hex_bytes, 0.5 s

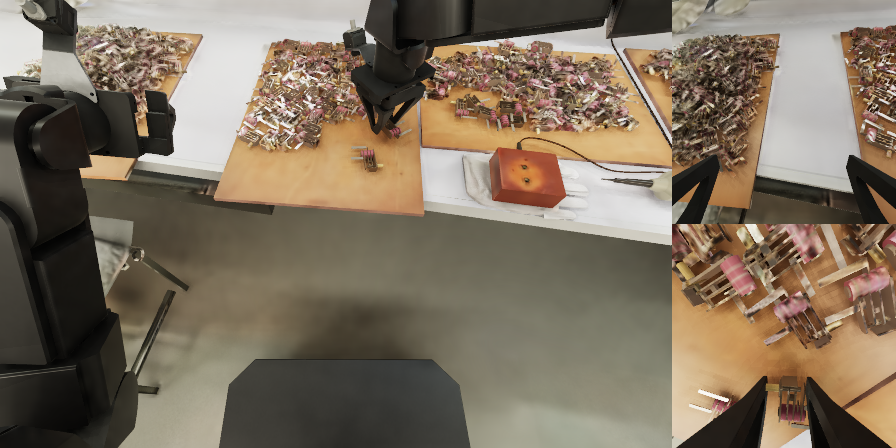R 78 338 381, -1 100 0, 83 1 56, 29. L -263 258 311, -8 54 84, 99 13 0, 99. Base. Camera 366, 0 87 50, 100 0 0

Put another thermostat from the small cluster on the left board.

7FA7EC85C7F37E77F9C4F800800800800800800018800800800
